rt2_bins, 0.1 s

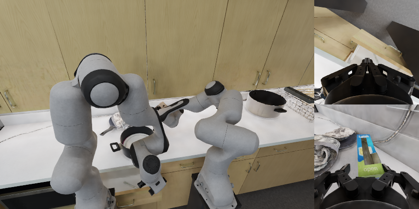R 682 -85 53, 60 59 -54, 72 -69 5, 85. L 78 36 62, 39 2 -92, -47 87 -18, 1. Camera -451 86 889, 83 -16 -53, -19 -98 0

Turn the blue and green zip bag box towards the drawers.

0 129 128 128 129 128 129 1 125 128 120 128 127 125 255
